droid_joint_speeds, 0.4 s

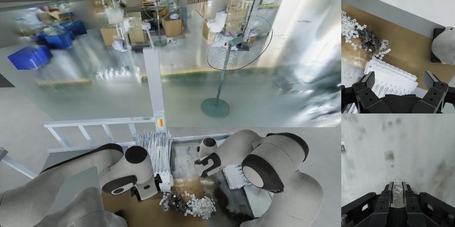R joints -17 16 -9 -148 8 163 -19, 374 -153 34, 0 -1 -100, 0 -100 1, 15. L joints 3 -58 2 -164 1 103 48, 128 168 314, -2 2 -100, -45 89 3, 85. Camera -113 26 1083, 70 5 -71, 4 -100 -3

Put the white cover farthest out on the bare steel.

[-0.02, 0.06, 0.02, 0.03, 0.00, 0.03, -0.03, 1.00, 0.00, 0.00, 0.00, 0.00, 0.00, 0.00, 0.00, 0.00]
